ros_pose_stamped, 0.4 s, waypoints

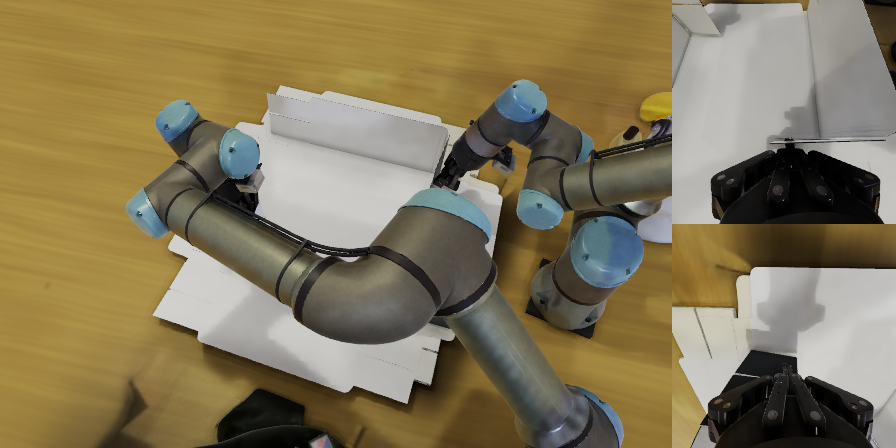R 338 -351 89, 34 4 -94, -14 99 -1, 0. L 654 -73 89, -34 -4 -94, -14 99 0, 0. Camera 236 407 1070, 23 -48 -85, -90 -43 0
right_pose: {position: {x: 0.3380, y: -0.3507, z: 0.0890}, orientation: {x: -0.069, y: 0.982, z: 0.009, w: 0.175}}
right_gripper: {position: 0.0000}
left_pose: {position: {x: 0.6537, y: -0.0727, z: 0.0888}, orientation: {x: 0.068, y: -0.982, z: 0.010, w: 0.174}}
left_gripper: {position: 0.0000}

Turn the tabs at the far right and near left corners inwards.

right_pose: {position: {x: 0.3234, y: -0.3525, z: 0.1369}, orientation: {x: -0.069, y: 0.989, z: 0.008, w: 0.130}}
left_pose: {position: {x: 0.6685, y: -0.0728, z: 0.1367}, orientation: {x: 0.068, y: -0.989, z: 0.009, w: 0.130}}
